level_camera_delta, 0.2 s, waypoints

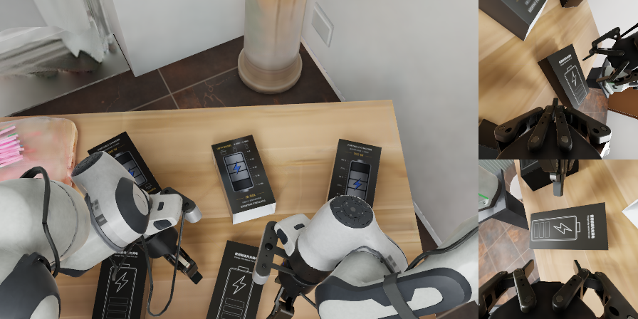R 72 1208 294, -31 94 -17, 23 25 94, 87. L -90 1205 345, 51 79 -35, 55 -61 -57, 0. Camera 1274, 0 89 46, 100 0 0

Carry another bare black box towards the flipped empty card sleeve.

R495535520505501497501 L522536500502501499501
